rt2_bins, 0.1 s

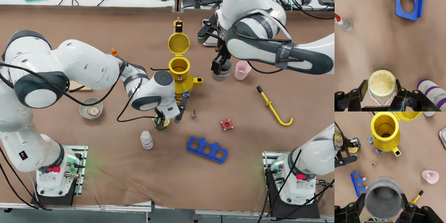R 300 -171 364, 0 -1 -100, 83 -56 1, 70. L 207 58 52, -3 1 -100, -96 27 3, 56. Camera -285 17 1158, 44 2 -90, 3 -100 -1

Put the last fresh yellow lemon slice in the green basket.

0 128 128 128 128 128 128 164 128 129 126 128 128 128 121
